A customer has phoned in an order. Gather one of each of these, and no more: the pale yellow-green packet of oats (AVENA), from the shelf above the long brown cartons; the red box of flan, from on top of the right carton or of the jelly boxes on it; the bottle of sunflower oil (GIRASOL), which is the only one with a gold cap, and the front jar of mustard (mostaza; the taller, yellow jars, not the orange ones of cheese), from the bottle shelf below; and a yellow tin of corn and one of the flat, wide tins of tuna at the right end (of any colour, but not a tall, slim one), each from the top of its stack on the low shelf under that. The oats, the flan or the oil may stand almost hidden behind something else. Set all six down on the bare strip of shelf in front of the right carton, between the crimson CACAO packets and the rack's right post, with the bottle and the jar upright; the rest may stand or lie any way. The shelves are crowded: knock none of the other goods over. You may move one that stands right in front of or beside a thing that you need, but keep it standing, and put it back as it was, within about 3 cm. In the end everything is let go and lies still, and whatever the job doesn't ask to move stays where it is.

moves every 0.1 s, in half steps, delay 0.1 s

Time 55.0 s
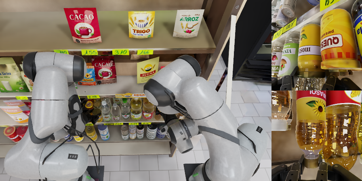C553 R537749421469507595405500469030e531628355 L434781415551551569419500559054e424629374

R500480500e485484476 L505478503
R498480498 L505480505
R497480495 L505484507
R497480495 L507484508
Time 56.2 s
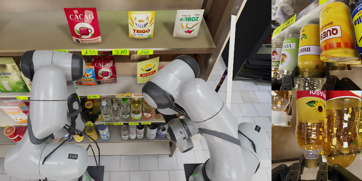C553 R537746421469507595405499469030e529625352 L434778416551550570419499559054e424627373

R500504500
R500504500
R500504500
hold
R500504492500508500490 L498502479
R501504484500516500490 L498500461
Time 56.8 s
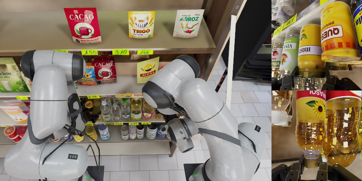C553 R537746421470507595405500470030e529625352 L434778416551551570419500559054e425627373

R501504467500532500490e486490479 L498498440
R497502454500542500490e488484477 L496494430
R493500447498544498490 L499488418
R491500447498544498490 L498482412505500495490
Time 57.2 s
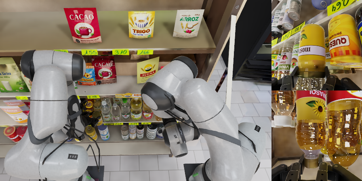C553 R539747416485506599401498485030e527624350 L434779407551553568420500560054e424627373

R493498464499534496490 L497480426505498495490
R497498467499534496490 L515464440505500495490
R501500464497534495490 L534448454507502497490
R502500462495536495490 L547436463507504497490e497446475
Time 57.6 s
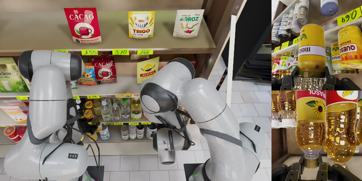C553 R539746408506507600400498506030e526622347 L436778394552553567421501561054e423625372

R501490455495534497490 L562420476507506497490e507426465
R503478456495534497490 L570410486507508497490
R507468455495534497490 L575406491505508497490
R505472466495528495490 L560424494504508499490
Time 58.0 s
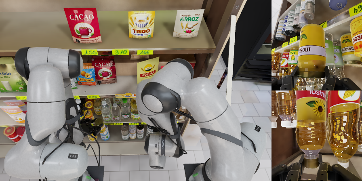C553 R540745400522509597403497522030e526619345 L444769391555551566423501564054e425618368

R510434469495524495490 L573412491502508500490
R518398471495522495490 L586400487502510500490
R527364469495522495490 L603382487502512500490
R533338468495520497490 L613368487502512500490
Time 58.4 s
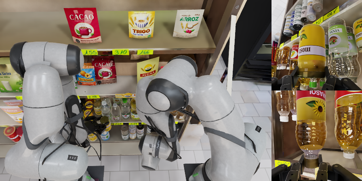C553 R541737396533509594406498533030e529612341 L454760389560551562428501569054e429608362

R536326473496520497490 L615360489500510500490
R538320475496518497490 L612356491500510500490
R542318486497516495490 L609352494500510498490
R542318494497516495490 L606350500501508496490
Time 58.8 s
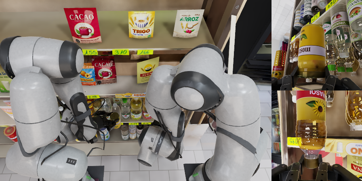C553 R546716391544510589410498544030e543593330 L472745387565552556435500576054e435591345

R545320507497514495490 L601348507501506496490
R548320516498512498490 L600346513501506496490
R534364515498506498490 L569382510
R537366520499504496490 L568380516501500494490
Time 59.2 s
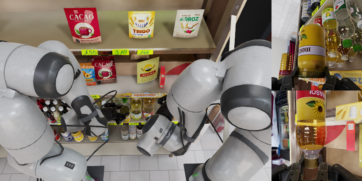C553 R553691392552511585415498553030e565578308 L489724387570552550443499582054e436579320

R543362527499504496490 L569378521499498494490
R554356534499502494490 L578366527499498496490
R562350537501498494490 L591350533
R543382527503496495490 L570380527499498494490
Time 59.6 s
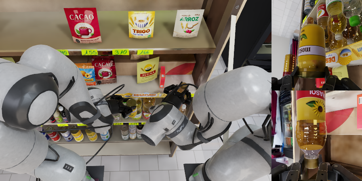C553 R560678395555512583417498555030e580575293 L496712389570552548444499583054e433576305

R545390528506490493490 L566384524499498494490
R546394532506486491490 L561390521497498493490
R542410552506488489490 L562394525497498495490
R537424567506490489490 L568392528497496495490
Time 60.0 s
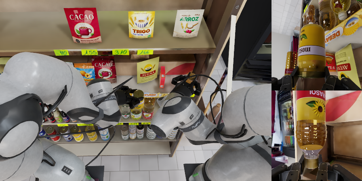C553 R568665399552511585415497553030e595579278 L506695392571551548445498583054e430575294

R523440564504494489490 L560408527497496495490
R512458580502496490490 L558434545497496495490
R503466595502496490490 L556456563
R499470614502498490490e432470574 L556484583
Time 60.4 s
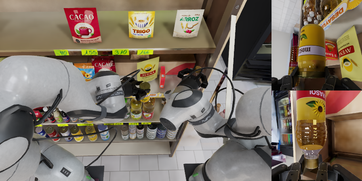C553 R573661405551509586414497551030e598580275 L512685395571550549445498583054e429575291

R498476626502498492490e421466596 L555506597494498499490
R497484634501500494490 L555524608494496499490
R496490638 L551534617494496499490
R494492636 L550536615494496499490
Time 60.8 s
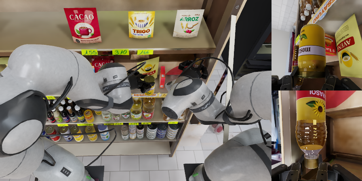C553 R575660417550509586414498551030e592577281 L518683404572550549445498583054e433575299

R493494629501498494490 L545534607
R492494605503498495490 L535524585
R491496582503498495490 L526522561
R489496563503498495490 L520520543
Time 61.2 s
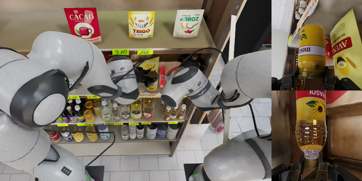C553 R576660429551509586414499551030e586575293 L522688415571551548444500583054e439577311

R487496550503496495490 L514520530
R489494543503496495490 L511520525
R490492537505496495490 L510520522
R493492535505498497490 L512520523501496494490
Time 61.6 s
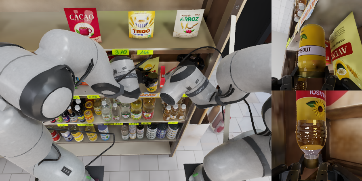C553 R575663431551510586414499551030e584575297 L523693416570553547445499584054e441578315

R493492533505498495490 L512518523502496492490
R493492533505498495490 L514516523504496493490
R493490533505498495490 L514510523504496491490
R493490533505498495490 L513502525504496491490
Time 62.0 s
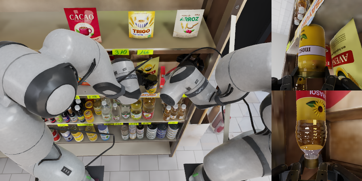C553 R575664431551510586414499551030e584575298 L523696416570553547445499583054e442579317

R491490533505498495490 L514500523502496492490
R492494531505498495490 L512500523502496492490
R492498531505498495490 L512500523502496492490
R492500531505498495490 L512500523502496492490
